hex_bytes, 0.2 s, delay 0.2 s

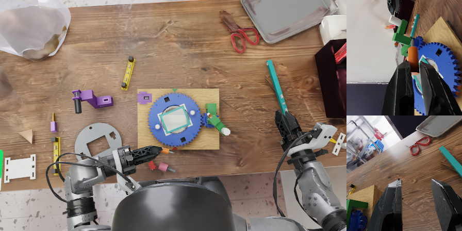R 284 608 154, -21 22 95, 84 54 6, 30. L -38 599 61, 93 19 31, -11 96 -25, 11. Camera 737, 0 97 24, 100 0 0

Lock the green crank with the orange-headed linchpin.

8008008008008008009C47E579D8557F48949BBFFF
